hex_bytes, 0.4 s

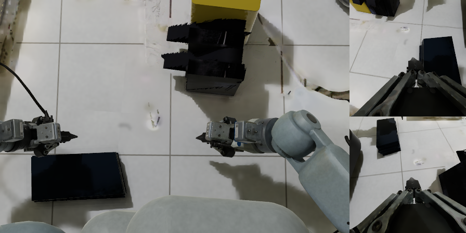R 59 1334 166, -63 77 7, 9 -2 100, 0. L -245 1332 168, 63 77 9, 13 1 -99, 0. Camera 1434, 0 99 16, 100 0 0

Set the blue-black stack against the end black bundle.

99D6F894B8B77B573EFFF66A8FE6B67D47C282EFFF
